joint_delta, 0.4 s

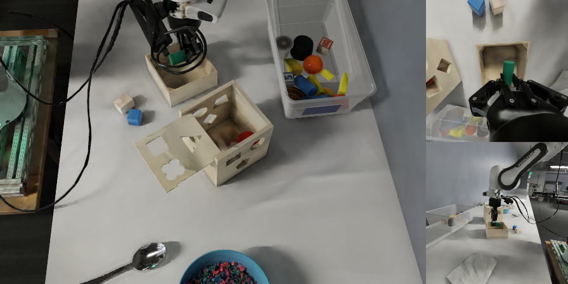R joints 9 4 -8 -133 5 136 -25, 512 16 76, -2 5 -100, -39 92 6, 27. Camera 533 -614 842, 3 45 -89, 100 -7 0

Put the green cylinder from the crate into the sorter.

R451482449645479334562473
